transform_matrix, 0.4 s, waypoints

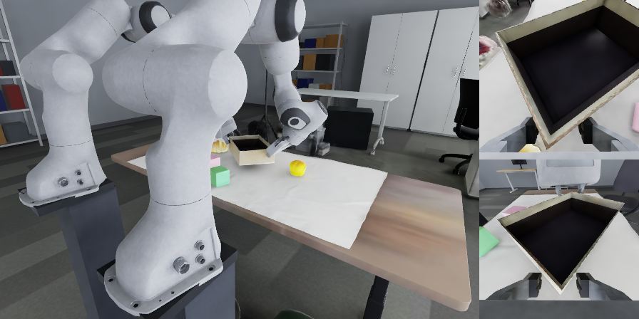R 638 -67 81, -6 66 -75, 100 6 -3, 43. L 660 195 82, 10 -35 -93, -95 -32 2, 46. Camera -266 -598 455, 73 58 -36, 62 -78 0
right matrix: -0.029 0.997 -0.064 0.638 0.751 0.064 0.657 -0.067 0.660 -0.029 -0.751 0.081; gripper: 0.043
left matrix: 0.310 -0.946 0.097 0.660 -0.879 -0.324 -0.350 0.195 0.363 0.023 -0.932 0.082; gripper: 0.046

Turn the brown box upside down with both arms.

right matrix: 0.286 0.893 -0.348 0.643 0.739 0.026 0.673 -0.057 0.610 -0.450 -0.652 0.188
left matrix: 0.468 -0.846 -0.256 0.664 -0.798 -0.281 -0.533 0.186 0.379 0.453 -0.807 0.158; gripper: 0.045
